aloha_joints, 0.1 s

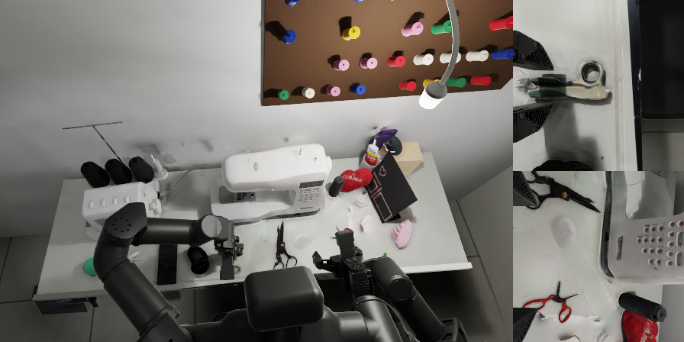R joints 29 -43 -21 -158 -121 63 -81, 268 -224 167, 56 8 -83, 15 -99 1, 108. L joints -101 41 -133 -121 -23 -5 -55, 302 136 24, 0 0 -100, 1 100 0, 42. Camera 20 45 1293, 45 -2 -89, -5 -100 -1
[-1.763, 0.716, -2.324, -2.116, -0.405, -0.091, -0.954, 0.39, 0.501, -0.758, -0.371, -2.761, -2.117, 1.102, -1.413, 1.00]

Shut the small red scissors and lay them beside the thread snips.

[-1.861, 0.815, -2.325, -2.186, -0.379, -0.159, -0.991, 0.40, 0.501, -0.758, -0.371, -2.761, -2.117, 1.102, -1.413, 1.00]
